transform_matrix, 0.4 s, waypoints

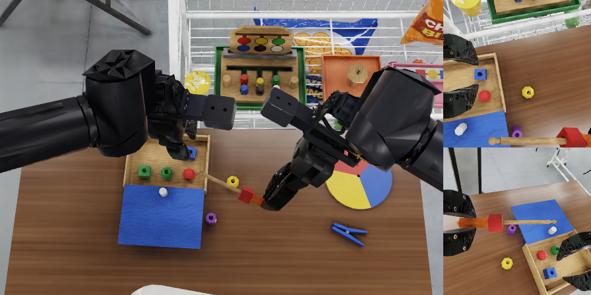R 342 -97 144, -33 49 -81, 83 -26 -50, 16. L 467 47 97, -4 -19 -98, -97 25 -1, 32. Camera 148 -12 1070, 31 0 -95, -2 -100 0
right matrix: 0.454 0.828 -0.328 0.342 0.831 -0.262 0.490 -0.097 0.320 -0.495 -0.807 0.144; gripper: 0.016
left matrix: -0.245 -0.969 -0.044 0.467 -0.949 0.249 -0.194 0.047 0.199 -0.005 -0.980 0.097; gripper: 0.032

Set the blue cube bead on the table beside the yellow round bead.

right matrix: 0.454 0.830 -0.325 0.343 0.833 -0.265 0.485 -0.100 0.317 -0.491 -0.811 0.144; gripper: 0.000
left matrix: -0.237 -0.970 -0.049 0.469 -0.950 0.243 -0.199 0.051 0.205 -0.001 -0.979 0.040; gripper: 0.031
